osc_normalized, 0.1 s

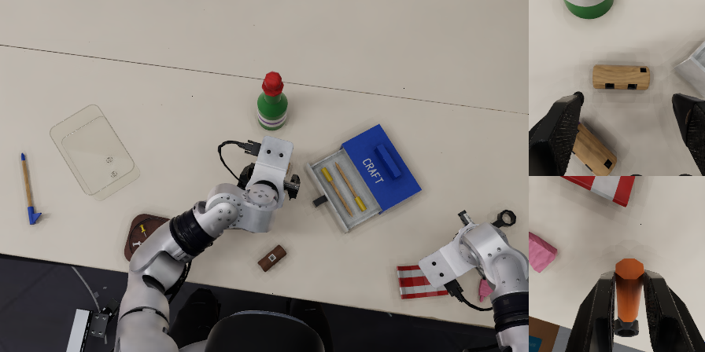R 255 -317 42, 14 -17 -98, 77 64 0, 19. L 336 24 46, 58 -9 -81, -14 -99 1, 65. Camera 88 7 970, 25 3 -97, 14 -99 0

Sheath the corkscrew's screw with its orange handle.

[0.000, -0.003, -0.025, 0.001, -0.006, 0.001, 1.00, 0.006, 0.014, 0.003, 0.007, -0.002, 0.007, -0.63]
